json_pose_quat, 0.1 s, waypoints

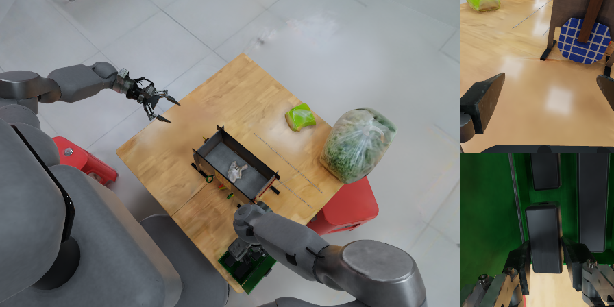R 288 -202 81, 1 -22 -98, -4 97 -22, 33. L 403 399 123, 40 -83 -38, -89 -45 5, 87. Camera 171 -177 1111, 26 28 -93, 73 -68 0
{"right": {"position": [0.288, -0.202, 0.081], "rotation": [0.003, -0.022, 0.994, -0.111], "gripper": 0.033}, "left": {"position": [0.403, 0.399, 0.123], "rotation": [0.310, 0.715, -0.421, 0.463], "gripper": 0.087}}

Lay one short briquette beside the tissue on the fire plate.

{"right": {"position": [0.288, -0.202, 0.082], "rotation": [0.005, -0.019, 0.993, -0.116], "gripper": 0.024}, "left": {"position": [0.403, 0.408, 0.122], "rotation": [0.309, 0.717, -0.421, 0.463]}}
